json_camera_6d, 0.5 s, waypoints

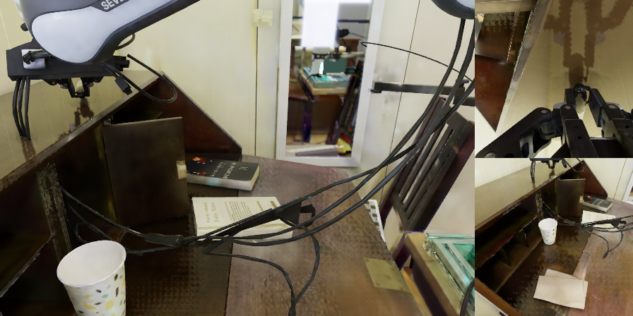R -301 -131 650, -20 45 87, -95 12 -28, 21. Camera 428, 0 -91 -41
{"arm": {"position": [-0.301, -0.131, 0.650], "rotation": [0.231, 0.886, -0.401, -0.952, 0.122, -0.279], "gripper": 0.021}}

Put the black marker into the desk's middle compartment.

{"arm": {"position": [-0.294, -0.150, 0.637], "rotation": [0.235, 0.883, -0.406, -0.954, 0.129, -0.272], "gripper": 0.000}}
